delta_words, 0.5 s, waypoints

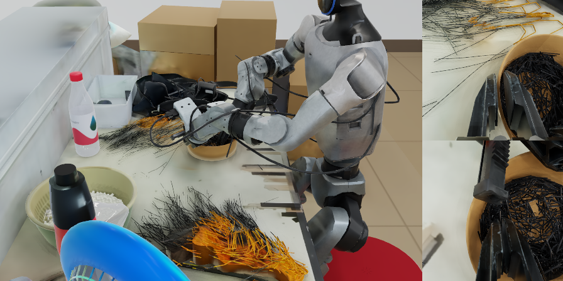R 24 585 1014, -45 83 -32, -58 0 82, 1. L -63 572 1027, -31 62 72, 86 -15 49, 6. Camera 612, 0 49 87, 100 0 0

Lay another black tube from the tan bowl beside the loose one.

R right 5 up 28 away 3 tipnear 2 cw 1 tipleft 2 close 1 L left 2 near 2 ccw 1 close 2
